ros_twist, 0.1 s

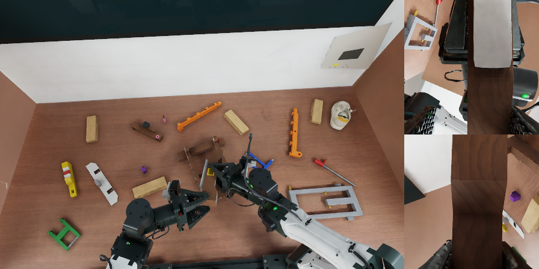R 294 -5 190, 62 73 -30, -41 -3 -91, 28. L 184 32 225, 26 -96 -10, 43 2 90, 54. Camera 57 43 865, 48 -3 -88, -7 -100 -1

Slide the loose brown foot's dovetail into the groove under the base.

right_twist: {linear: {x: 0.000, y: 0.000, z: 0.000}, angular: {x: 0.00, y: 0.00, z: 0.00}}
right_gripper: {position: 0.000}
left_twist: {linear: {x: 0.009, y: -0.031, z: -0.003}, angular: {x: 0.00, y: 0.00, z: 0.00}}
left_gripper: {position: 0.054}
